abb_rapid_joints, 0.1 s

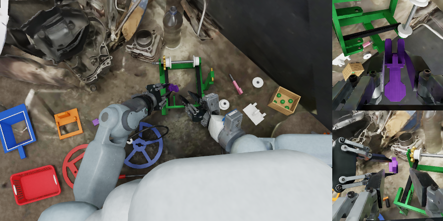R joints -36 30 -60 130 61 12 44, 343 -39 326, 74 47 -49, 38 -88 -27, 35. L joints 76 -72 -12 -117 -135 -16 -53, 392 12 262, 49 -54 -68, 86 18 48, 26. Camera 104 48 1194, 22 -2 -98, -9 -100 0
T_ROB_R: MoveAbsJ [-36.3,30.0,-60.4,129.8,60.7,12.2,43.9], vmax, fine, tool0;
T_ROB_R: g_MoveTo 35.0;
T_ROB_L: MoveAbsJ [75.5,-71.8,-12.2,-116.6,-135.1,-16.3,-52.9], vmax, fine, tool0;
T_ROB_L: g_MoveTo 25.8;

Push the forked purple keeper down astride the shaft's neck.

T_ROB_R: g_MoveTo 35.6;
T_ROB_L: MoveAbsJ [76.5,-72.4,-12.7,-117.6,-135.7,-16.5,-51.9], vmax, fine, tool0;
T_ROB_L: g_MoveTo 0.0;
